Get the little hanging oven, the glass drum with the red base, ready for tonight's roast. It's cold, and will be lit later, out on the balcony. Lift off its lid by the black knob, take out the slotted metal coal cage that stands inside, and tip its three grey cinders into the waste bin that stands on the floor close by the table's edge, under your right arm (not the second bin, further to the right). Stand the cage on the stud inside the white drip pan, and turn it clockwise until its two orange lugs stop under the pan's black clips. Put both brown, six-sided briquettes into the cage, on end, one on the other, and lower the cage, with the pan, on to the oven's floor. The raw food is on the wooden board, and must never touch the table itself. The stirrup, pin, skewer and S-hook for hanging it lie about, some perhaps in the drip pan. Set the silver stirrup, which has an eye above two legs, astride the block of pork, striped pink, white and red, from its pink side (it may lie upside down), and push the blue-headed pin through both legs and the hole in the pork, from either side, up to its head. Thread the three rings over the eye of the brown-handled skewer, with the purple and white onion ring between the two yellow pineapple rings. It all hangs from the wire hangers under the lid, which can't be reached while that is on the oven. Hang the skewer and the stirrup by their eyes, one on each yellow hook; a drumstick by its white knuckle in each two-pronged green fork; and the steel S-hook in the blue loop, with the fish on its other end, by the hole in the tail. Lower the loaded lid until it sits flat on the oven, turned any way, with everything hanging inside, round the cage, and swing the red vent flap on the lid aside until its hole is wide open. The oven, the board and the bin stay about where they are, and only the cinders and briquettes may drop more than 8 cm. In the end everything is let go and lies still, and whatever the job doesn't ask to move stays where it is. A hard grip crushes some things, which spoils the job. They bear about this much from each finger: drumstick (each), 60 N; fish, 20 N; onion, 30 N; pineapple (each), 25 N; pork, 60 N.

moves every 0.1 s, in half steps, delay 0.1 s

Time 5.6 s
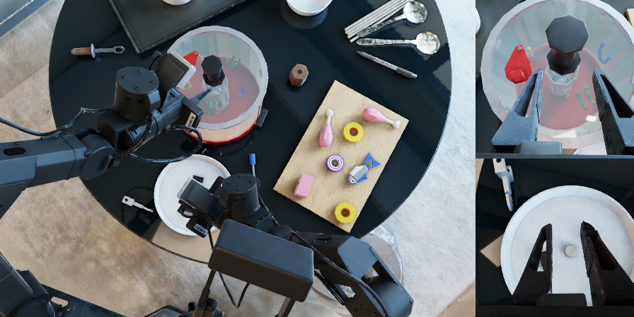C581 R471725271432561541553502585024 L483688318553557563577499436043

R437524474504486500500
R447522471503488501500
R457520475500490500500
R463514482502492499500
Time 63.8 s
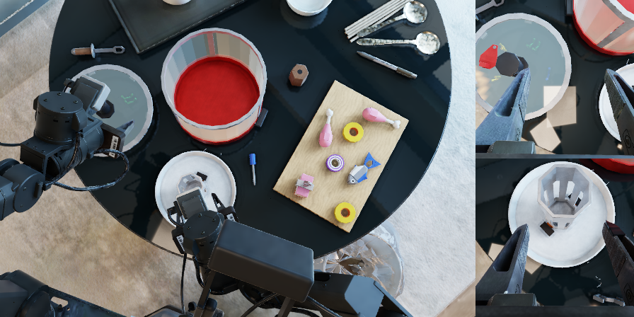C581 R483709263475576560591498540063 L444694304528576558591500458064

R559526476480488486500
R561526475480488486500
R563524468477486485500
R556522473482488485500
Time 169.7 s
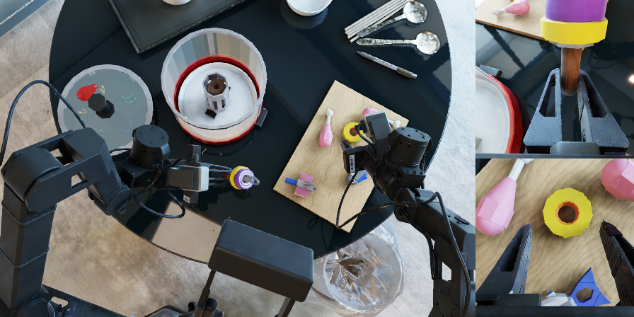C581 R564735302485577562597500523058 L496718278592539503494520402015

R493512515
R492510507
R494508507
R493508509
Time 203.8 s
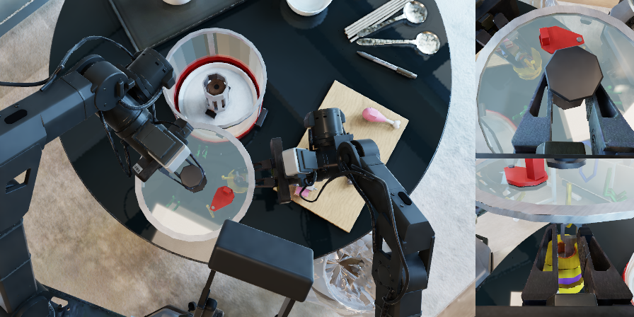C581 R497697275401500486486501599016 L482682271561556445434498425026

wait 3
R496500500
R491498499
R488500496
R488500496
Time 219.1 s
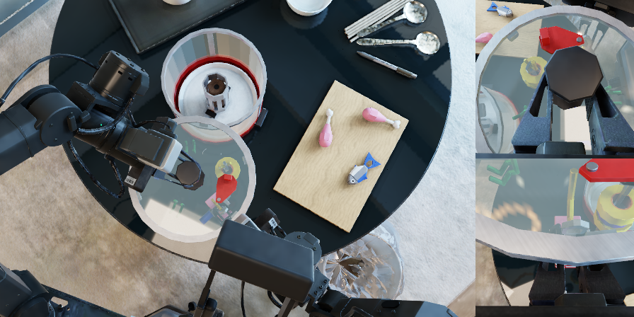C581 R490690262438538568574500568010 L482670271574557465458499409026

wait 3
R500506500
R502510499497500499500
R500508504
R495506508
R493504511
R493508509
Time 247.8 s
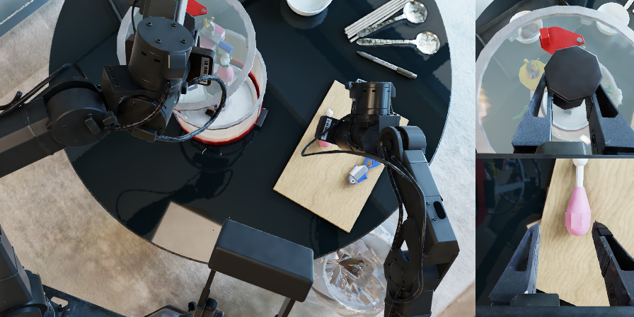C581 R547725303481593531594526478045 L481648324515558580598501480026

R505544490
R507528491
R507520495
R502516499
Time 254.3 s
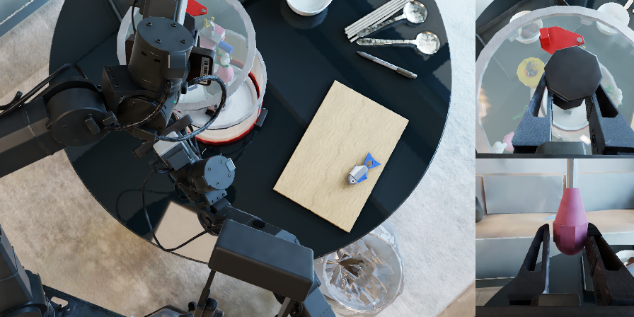C581 R454682310445467577581500558029 L481648324515558580598501480026

R502478512
R505480513
R504482511
R501488508
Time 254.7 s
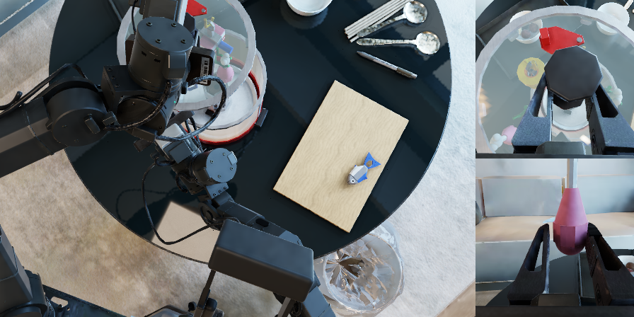C581 R455679313446466577582500558029 L481648324515558580598501480026

R500488504
R497488499
R497490497
R494490496
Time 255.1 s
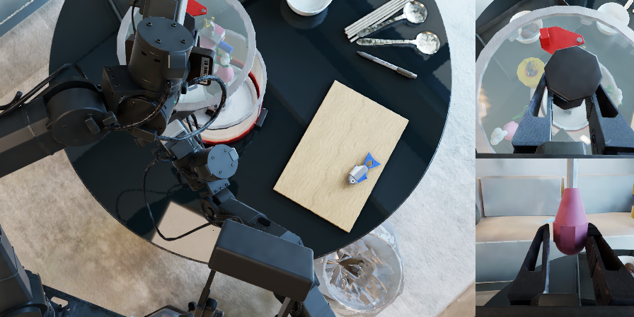C581 R456679314446466577582500558029 L481648324515558580598501480026

R494490496
R497490497
R497490497
R499494498
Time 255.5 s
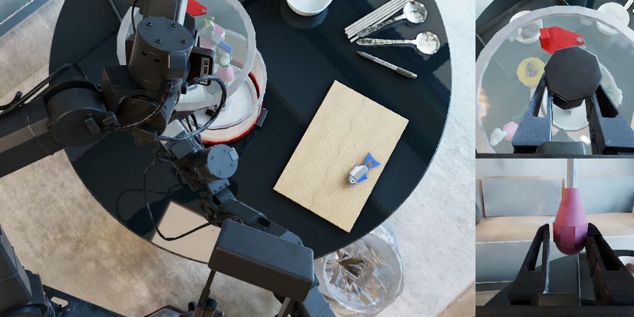C581 R455679314445466577581500558029 L481648324515558580598501480026

R499496498
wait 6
R510486503
R517476506
R522472509
R522476509
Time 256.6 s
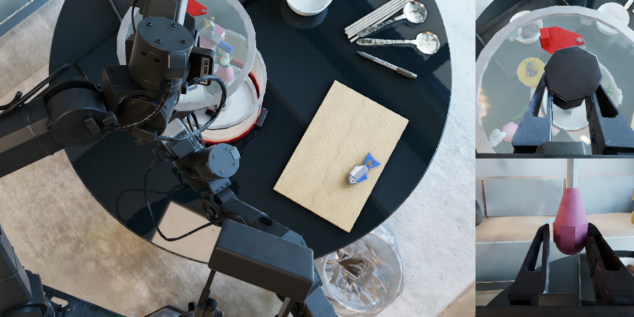C581 R457675314445465576581500558029 L481648324515558580598501480026

R518484508
R514494508
R508500505
R506502504
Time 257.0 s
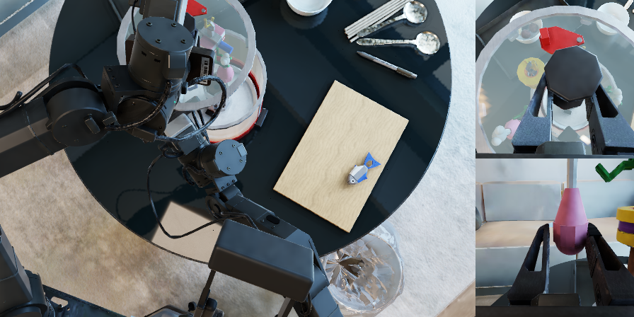C581 R459673315446465576581500558029 L481648324515558580598501480026

R503504503
R503504503
R503504503
R503502503
R501502502
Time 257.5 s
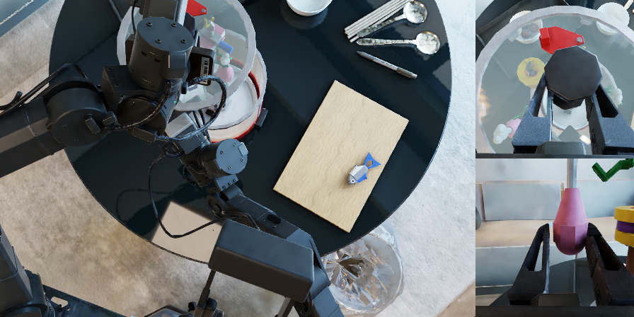C581 R459673315445465576581500558029 L481648324515558580598501480026

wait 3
R501506502
R501510502497502499490
R508504504
R510500503500500500490
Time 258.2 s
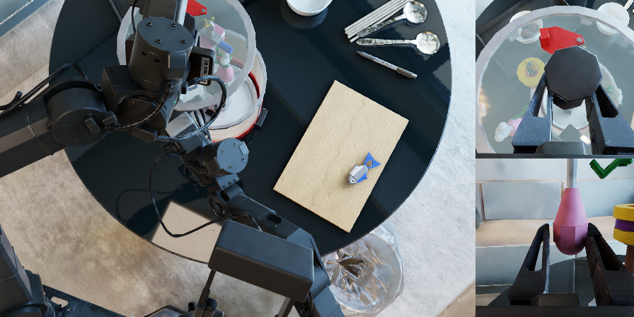C581 R459674315445466576581500558029 L481648324515558580598501480026

R513498506
R518494508
R517494506
R514496503
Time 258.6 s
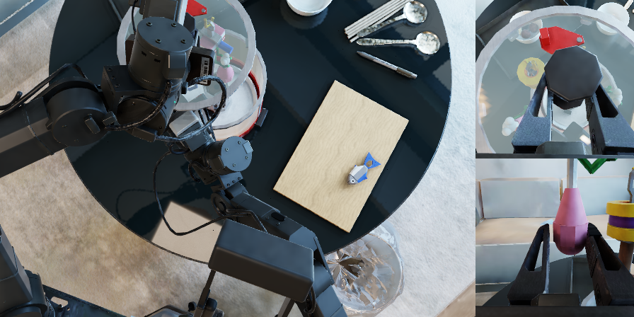C581 R462674316445466577581500558029 L481648324515558580598501480026

R512498504
R512500504
R510506503
R508510504
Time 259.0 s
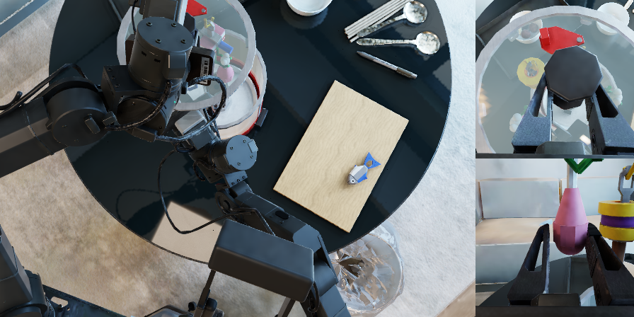C581 R464675317445466577581500558029 L481648324515558580598501480026

R503508501
R500504500
hold
hold
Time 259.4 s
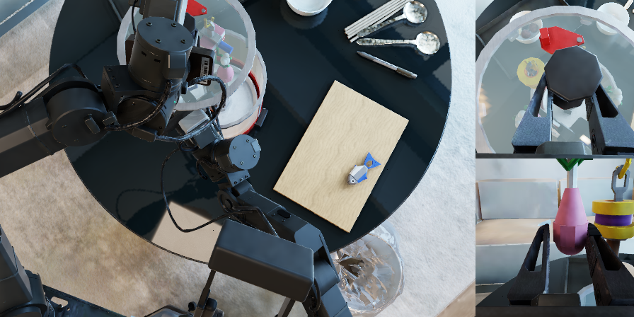C581 R465675317446466577582500558029 L481648324515558580598501480026

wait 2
R499502498500500500514
R500500500500500500513
R500500500500500500511
hold
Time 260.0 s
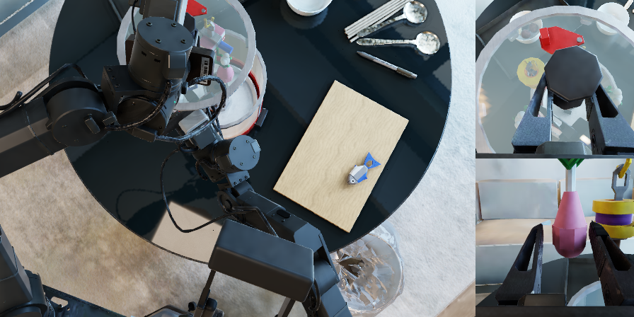C581 R465675317446465577582500558040 L481648324515558580598501480026

hold
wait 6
R517508477
R535516455
R541530444497496492500
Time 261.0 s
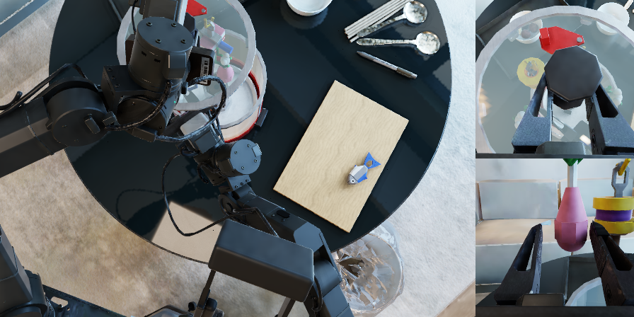C581 R468677311445466576581500559040 L481648324515558580598501480026

R544532445494496485500
R536534453490494474500
R527534458488488466500
R527532462485486465500 L476514509502488499490
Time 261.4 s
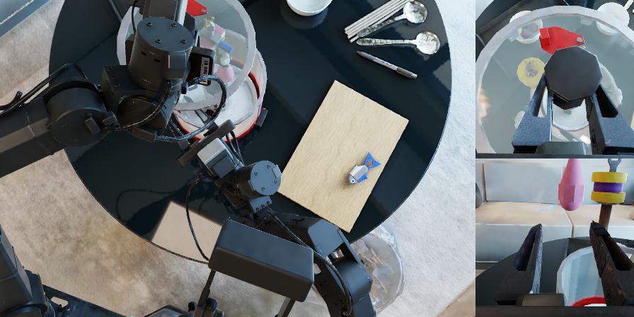C581 R473684303436481574576490564040 L480649324515558580598501481026

R530532465485488465500 L451528516502478499490
R527532464485488465500 L433538521501472502490
R527532464487488464500 L433536521501470502490
R527530464487488464496 L436534522500470500490
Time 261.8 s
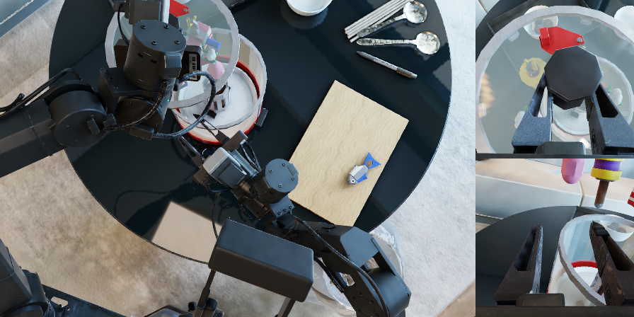C581 R478690296428504569567478571040 L470656328501558582600500499026

R530532465485490465500 L437536521500472500490
R528530466485490465500 L460520513501484502490
R528532466487488464500 L482504504501494502490
R525528463487488464500 L496494501
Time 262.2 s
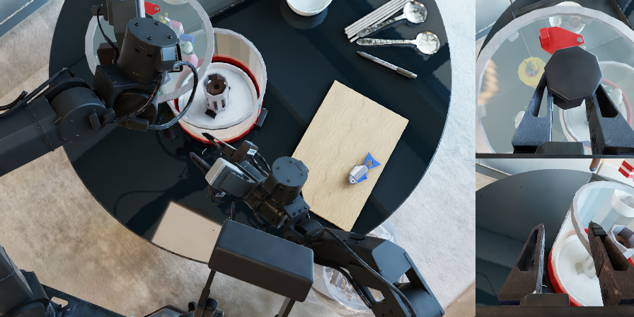C581 R482696289426525562555471578037 L463660330493558581600501508026

R525526463488488466500 L496494501
R525524463488488466500 L496494501
R525526465487488464500 L496494501
R524526466487488464495 L496496500
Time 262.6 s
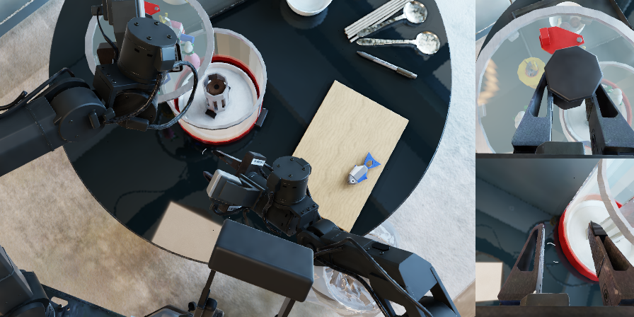C581 R487703282430549552541468585037 L463660330493558581600501508026

R524522468489488466495 L496496500
R524524466489488466500
R524524466488488466500
R523526464488486466500
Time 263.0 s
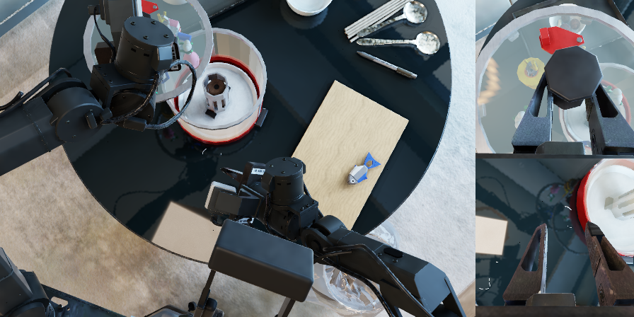C581 R492710274443572540523468592033 L463659330493558581600501509026

R524528466488486466500
R524528466488486466500
R522526466489488466500
R521530465487486464495
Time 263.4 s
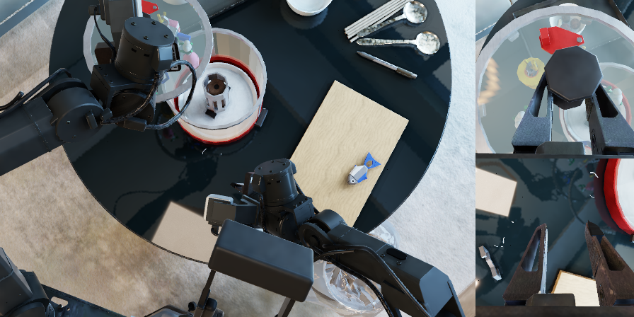C581 R497714268456585531511471595033 L463659330493558581600501509026

R520530463487486464495
R523530464487486464500
R521530465488486466500
R521530465488486466500
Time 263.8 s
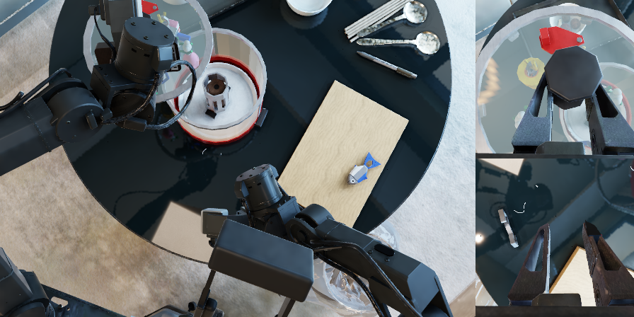C581 R502720261476595519496480598028 L463659330493558581600501509026

R523530464487486464500
R513518476492490477500
R510518481493492481500
R515518482494492479500
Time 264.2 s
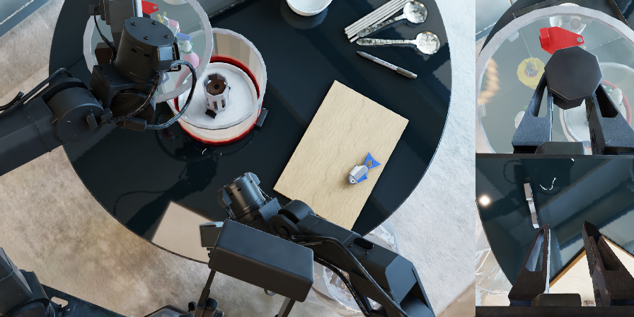C581 R506724255493599511486488598028 L463659330493558581600501509026

R513518478492492479500
R505512485495494487500
R505508490496496489500
R507508491496496489500
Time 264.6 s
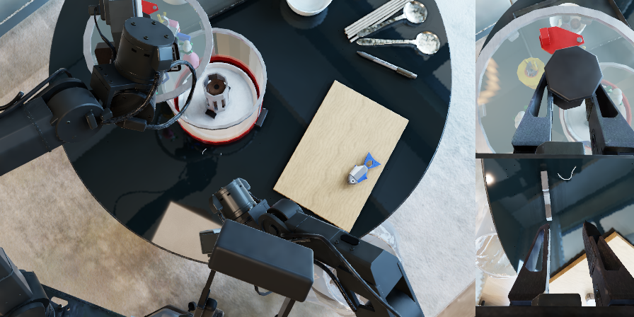C581 R508727252503600507482493598028 L463659330493558581600501509026

R507510489496494489500
R507510489496496489500
R507510489498496488500
R507510489498494488500
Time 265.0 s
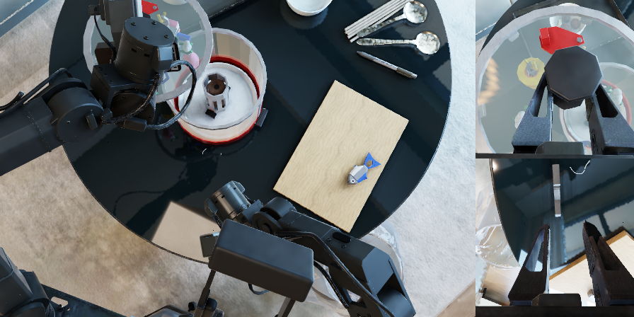C581 R510729250510599505479498598028 L463659330493558581600501509026

R505508490497496491500
R500504496
R500500500
hold
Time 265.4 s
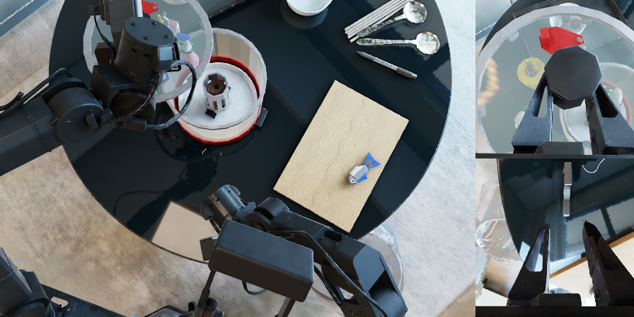C581 R510730249514599503478500597028 L463659330493558581600501509026

hold
hold
R505518502500498500500
R511534502
R515542499500498500500
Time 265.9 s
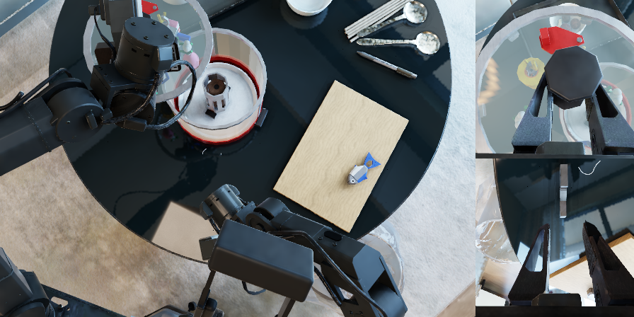C581 R511733250513599505477498597028 L463659330493558581600501509026

R514534497
R508528497
R506524498
R506522498
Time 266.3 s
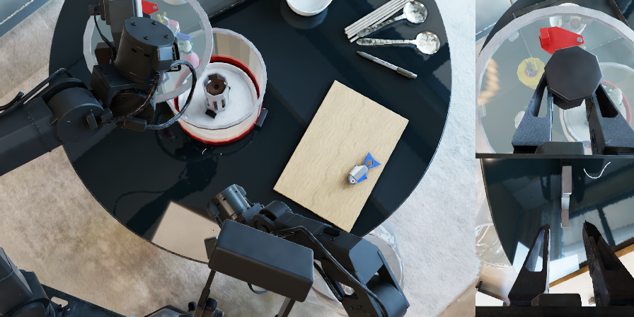C581 R512737250514599505476498597028 L463659330493558581600501509026

R506516498
R504514499
R504516499
R504520499
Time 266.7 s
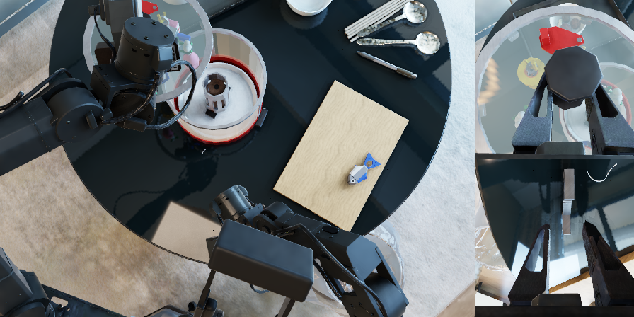C581 R513739250514599505476498597028 L463659330493558581600501509026

R504520499
R501512497498498501472
R501506497498498501472
R502504499500500500485
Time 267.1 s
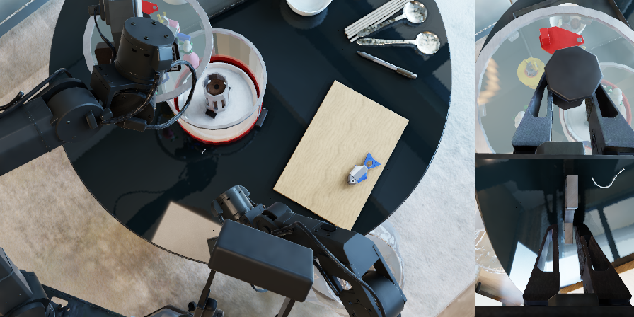C581 R513741250514599505476499597006 L463659330493558581600501509026

R502504499500500500494
R502504499498500501495
R501504497498500501495
hold
